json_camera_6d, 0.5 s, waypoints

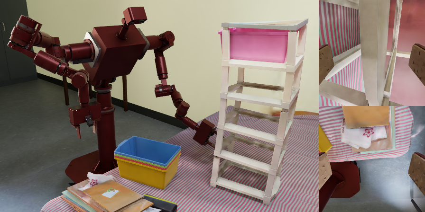R -346 130 1403, -1 93 36, -74 23 -63, 74. L 347 211 1717, 79 53 -30, 34 -80 -50, 74. Camera 1000, 0 -94 -34
{"right": {"position": [-0.346, 0.130, 1.403], "rotation": [0.672, 0.274, -0.688, -0.740, 0.233, -0.630], "gripper": 0.074}, "left": {"position": [0.347, 0.211, 1.717], "rotation": [0.507, -0.296, 0.810, 0.337, -0.797, -0.502], "gripper": 0.074}}

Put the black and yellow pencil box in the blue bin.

{"right": {"position": [-0.346, 0.130, 1.403], "rotation": [0.672, 0.275, -0.688, -0.741, 0.232, -0.630], "gripper": 0.074}, "left": {"position": [0.325, 0.197, 1.726], "rotation": [0.508, -0.295, 0.810, 0.337, -0.797, -0.501], "gripper": 0.074}}
